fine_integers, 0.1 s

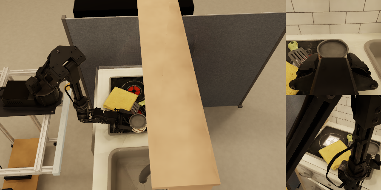R 306 -98 35, 96 2 -27, 2 -100 0, 54. Camera 357 -598 871, 0 60 -80, 100 0 0
30617,-9761,3453,-24879,-239,-18888,5407

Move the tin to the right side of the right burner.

29513,-9765,5941,-24791,-253,-18800,5600
